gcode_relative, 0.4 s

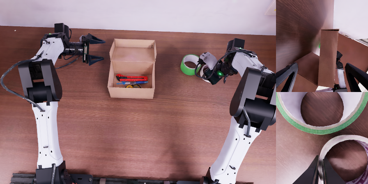R 481 -299 23, 26 30 -92, 71 -70 -3, 8. L 560 182 85, 24 -92 -30, 45 -17 88, 80. Camera -4 -18 802, 45 3 -89, 5 -100 0

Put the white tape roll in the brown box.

T1 G91 G1 X0.1 Y-2.8 Z45.2 A-0.5 B-1.8 C0.1 S0.0
T2 G91 G1 X0.0 Y0.0 Z0.0 A0.0 B0.0 C0.0 S80.2
